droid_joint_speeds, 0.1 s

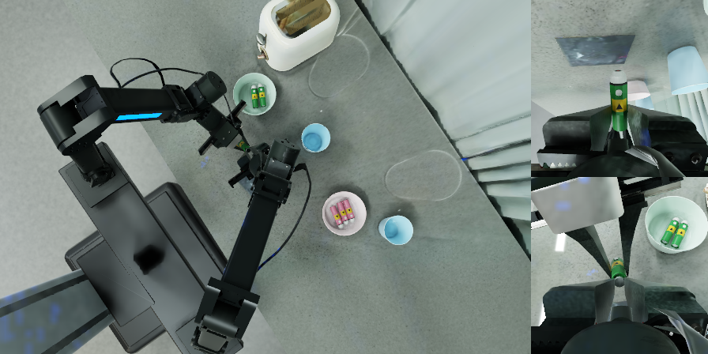R joints 33 118 85 -35 -27 129, 343 72 149, 0 57 -82, 100 0 0, 10. L joints -4 105 45 1 51 64, 340 98 124, 25 -79 -56, 97 21 13, 18. Camera 304 -56 1131, 4 5 -100, 82 -58 0

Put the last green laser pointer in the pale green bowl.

[0.03, 0.02, 0.06, -0.03, 0.02, 0.04, 1.00, 0.00, 0.00, 0.00, 0.00, 0.00, 0.00, 1.00]
